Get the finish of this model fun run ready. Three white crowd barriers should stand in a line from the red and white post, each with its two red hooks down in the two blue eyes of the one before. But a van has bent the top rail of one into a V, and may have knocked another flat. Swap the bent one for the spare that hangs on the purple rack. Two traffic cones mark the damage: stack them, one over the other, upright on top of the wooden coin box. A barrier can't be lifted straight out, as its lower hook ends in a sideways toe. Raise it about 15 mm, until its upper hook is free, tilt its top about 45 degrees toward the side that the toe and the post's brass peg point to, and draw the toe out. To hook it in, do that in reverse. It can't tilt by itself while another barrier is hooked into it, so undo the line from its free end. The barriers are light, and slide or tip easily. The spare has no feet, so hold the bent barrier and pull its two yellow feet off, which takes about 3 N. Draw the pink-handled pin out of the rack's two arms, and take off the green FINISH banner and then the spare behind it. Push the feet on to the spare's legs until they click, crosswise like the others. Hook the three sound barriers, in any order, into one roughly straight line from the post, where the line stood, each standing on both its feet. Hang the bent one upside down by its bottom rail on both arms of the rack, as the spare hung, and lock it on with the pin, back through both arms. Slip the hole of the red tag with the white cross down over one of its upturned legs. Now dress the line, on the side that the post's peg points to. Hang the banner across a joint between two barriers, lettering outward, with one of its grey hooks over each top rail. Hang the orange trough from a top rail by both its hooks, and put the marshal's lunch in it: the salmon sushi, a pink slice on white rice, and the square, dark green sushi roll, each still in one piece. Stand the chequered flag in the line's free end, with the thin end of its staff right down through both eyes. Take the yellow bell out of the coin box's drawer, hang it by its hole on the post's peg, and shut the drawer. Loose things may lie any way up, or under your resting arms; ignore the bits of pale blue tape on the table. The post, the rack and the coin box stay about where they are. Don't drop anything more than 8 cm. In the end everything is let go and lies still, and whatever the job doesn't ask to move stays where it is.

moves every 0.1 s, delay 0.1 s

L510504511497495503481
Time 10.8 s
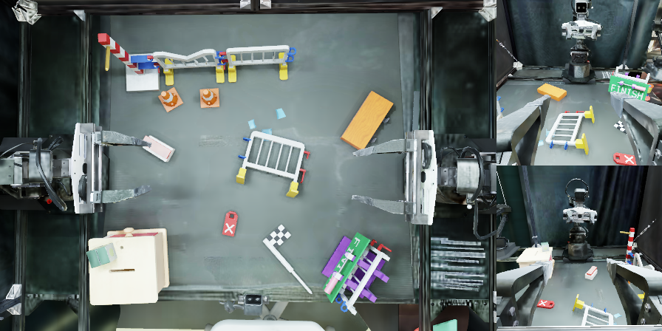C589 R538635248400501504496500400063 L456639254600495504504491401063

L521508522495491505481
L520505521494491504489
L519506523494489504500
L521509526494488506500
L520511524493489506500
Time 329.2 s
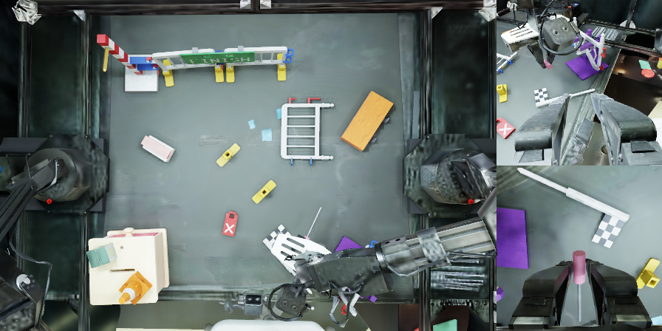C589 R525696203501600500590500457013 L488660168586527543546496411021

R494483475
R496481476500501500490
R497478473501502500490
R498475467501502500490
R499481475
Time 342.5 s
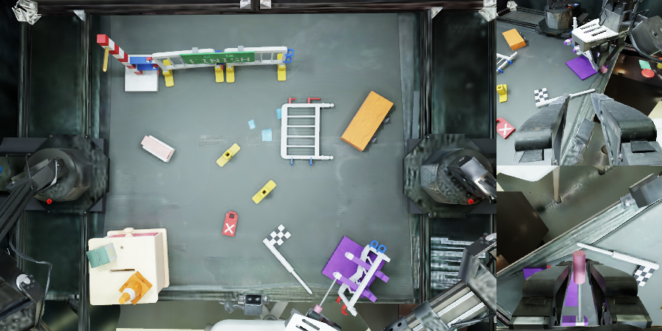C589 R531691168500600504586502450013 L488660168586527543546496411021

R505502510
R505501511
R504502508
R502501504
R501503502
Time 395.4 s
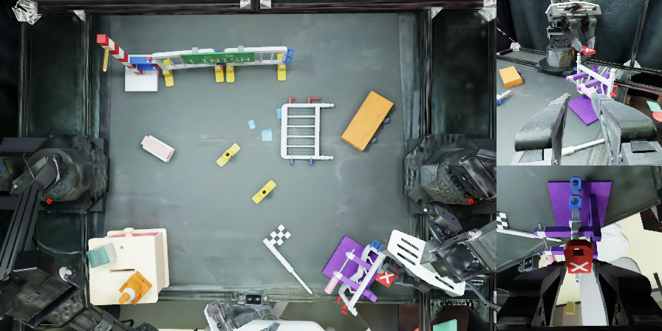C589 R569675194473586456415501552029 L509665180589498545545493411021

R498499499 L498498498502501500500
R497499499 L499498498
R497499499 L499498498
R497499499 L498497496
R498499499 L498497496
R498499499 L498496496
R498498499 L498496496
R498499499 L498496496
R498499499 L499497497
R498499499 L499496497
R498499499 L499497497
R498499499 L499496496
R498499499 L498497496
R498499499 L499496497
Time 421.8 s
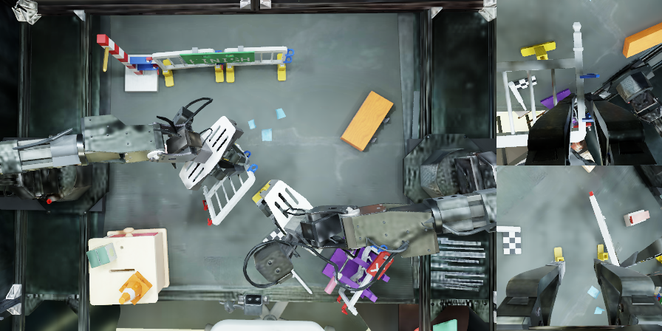C589 R500666230450586504562539433033 L493675250556582489559470575007

R485498513513484503500 L487520500486482504493
R485498513513484502500 L487520501486482504493
R485497513513485502500 L487520500486482504493
R485497514513485502500 L487520500486482504493
R485497513513484502500 L486521501486482504493
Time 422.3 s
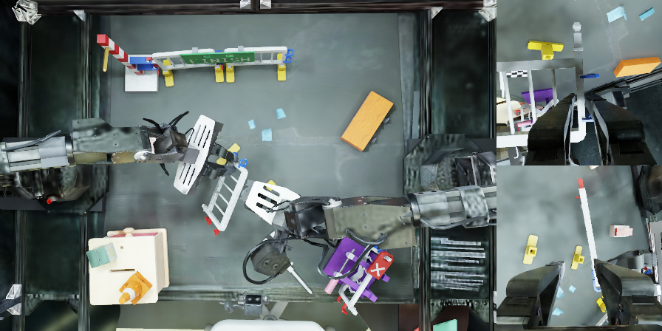C589 R494668235447584509577552462033 L488678250558580488535489593007

R485497514513485501500 L485521501486482504493
R485497514513485501500 L485521502486481504493
R486498513513485501500 L485521502486481504493
R487498512513486501500 L484523502486482505493
R488497512512487501500 L483523502486482505493
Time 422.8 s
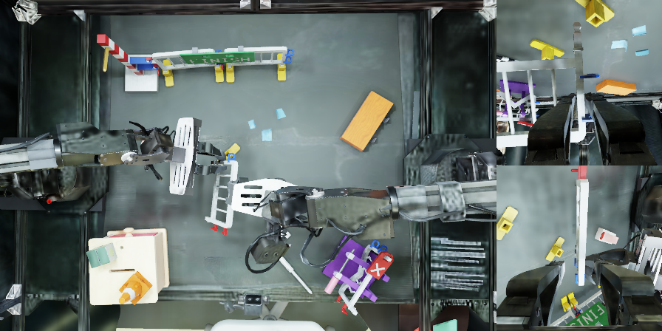C589 R488670240445582514583556496033 L483682250561579489507508599008

R492495508507492501500 L484523503487482505493
R496493504502497502500 L486521502488484505493
R499492502 L488519502490488504493
R500493500 L492516501494493504493
R501494500 L493516500494494504493
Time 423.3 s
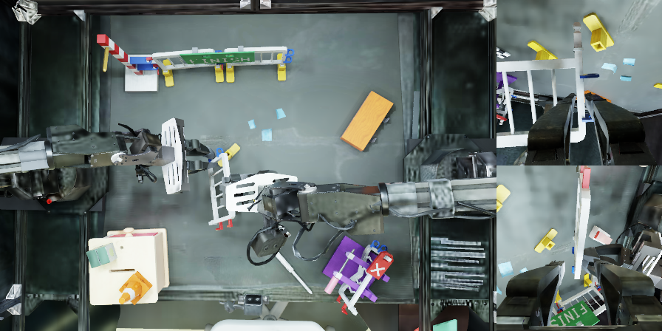C589 R485671242444581515583555510033 L478685252562578491484524596008

R501494499 L492516500494493504493
R502495498 L491516501493492504493
R503496499 L491517500493491504493
R503496499499501500500 L493516500494493504493
R504497498 L496514499496496504493
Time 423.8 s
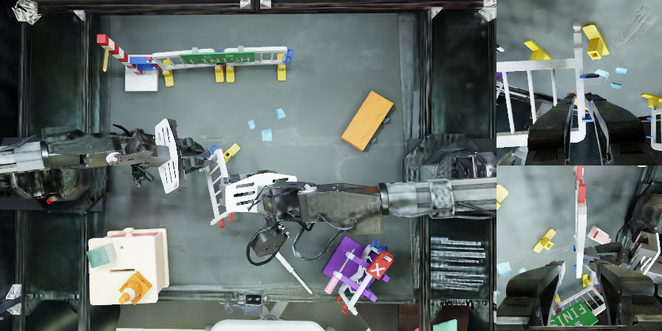C589 R485671242443581515582556510033 L476686253563577492474530592008

R504496498 L497514498498499504493
R502495498 L498514497498500504493
R502495498 L498513496498500504493
R502495498 L498513497498500505493
R502495498 L498513497498500505493
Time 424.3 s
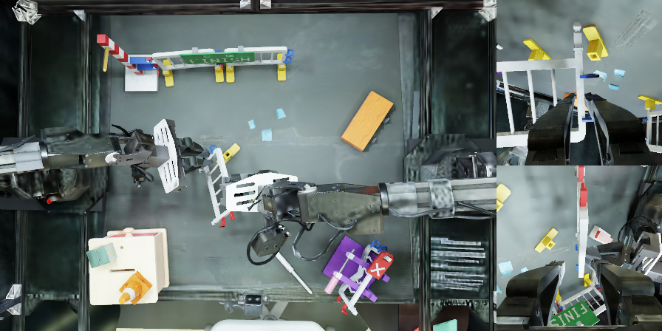C589 R485671242444581516583555510033 L475686253563577493472531591008

R502494498 L499512496498500504493
R502494498 L499512497498500504493
R501495498 L499512497499500504493
R501495499 L500511497498500503493
R501496499 L500511497498500503493
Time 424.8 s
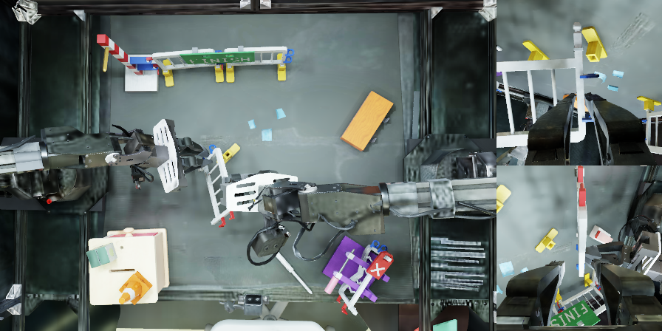C589 R486671242444581515583555510033 L475687253563578493472531591008

R501496499 L499512496498500504493
R501497499 L499512497499501504493
R501496499 L499513496499501504493
R501497499 L499512497498500504493
R501497499 L499513496498500504493
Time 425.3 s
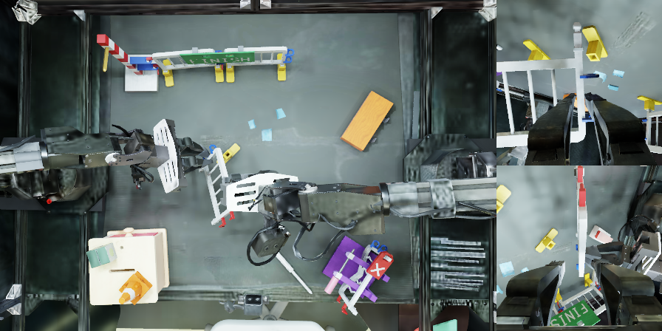C589 R486671242444581515583555509033 L475686253563577493472531591008

R501498499 L499512497498500504493
L499512496498501504493
L499512496499501504493
L499512497498500504493
L499512497498500504493
